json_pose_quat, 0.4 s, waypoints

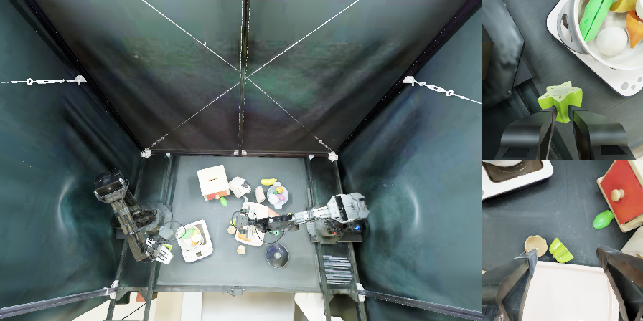R -6 4 143, 20 68 -71, 98 -9 18, 62. L -142 360 99, 17 -11 -98, -48 -88 2, 12. Camera -206 11 1261, 43 -1 -90, 1 -100 2
{"right": {"position": [-0.006, 0.004, 0.143], "rotation": [0.189, -0.660, -0.646, -0.334], "gripper": 0.062}, "left": {"position": [-0.142, 0.360, 0.099], "rotation": [0.034, 0.964, -0.245, 0.098], "gripper": 0.012}}

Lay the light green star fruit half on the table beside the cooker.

{"right": {"rotation": [0.190, -0.660, -0.646, -0.334]}, "left": {"position": [-0.137, 0.364, 0.061], "rotation": [0.028, 0.960, -0.257, 0.109], "gripper": 0.007}}
